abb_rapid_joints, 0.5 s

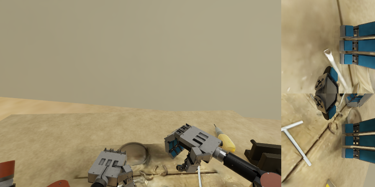R joints 165 -57 -7 103 -43 -34 -62, 531 -148 95, 10 16 -98, -98 -16 -12, 29, tips -99 -65 136, -96 -107 133, -71 -123 130, -44 -138 126. L joints -145 -101 -11 98 26 -95 112, 501 74 7, -4 3 -100, 92 40 -3, 15, tips -100 71 132, -88 98 124, -61 111 120, -34 123 112. Torso joints 513. Base. Camera 113 0 545, 94 0 -35, 0 -100 0
T_ROB_R: MoveAbsJ [165.5,-57.0,-7.2,103.0,-43.0,-33.6,-62.2], vmax, fine, tool0;
T_ROB_R: g_MoveTo 29.5;
T_ROB_R: Set_thumb [-98.7,-64.9,136.4];
T_ROB_R: Set_index [-96.4,-107.1,133.2];
T_ROB_R: Set_middle [-70.6,-123.1,129.7];
T_ROB_R: Set_ring [-44.3,-138.3,125.6];
T_ROB_L: MoveAbsJ [-145.1,-100.9,-11.1,97.9,26.2,-95.0,112.5], vmax, fine, tool0;
T_ROB_L: g_MoveTo 15.3;
T_ROB_L: Set_thumb [-100.0,70.7,132.2];
T_ROB_L: Set_index [-88.3,97.8,123.8];
T_ROB_L: Set_middle [-61.2,110.9,120.2];
T_ROB_L: Set_ring [-34.0,122.9,111.5];
Set_torso [513.1];
Set_base [0.0,0.0,0.0];

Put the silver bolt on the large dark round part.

T_ROB_R: g_MoveTo 30.7;
T_ROB_R: Set_thumb [-98.5,-65.5,136.0];
T_ROB_R: Set_index [-95.9,-106.4,132.7];
T_ROB_R: Set_middle [-70.3,-122.7,129.4];
T_ROB_R: Set_ring [-43.9,-137.4,125.1];
T_ROB_L: MoveAbsJ [-144.7,-100.9,-10.7,97.5,26.6,-94.6,112.0], vmax, fine, tool0;
T_ROB_L: g_MoveTo 17.6;
Set_base [0.0,0.0,0.1];
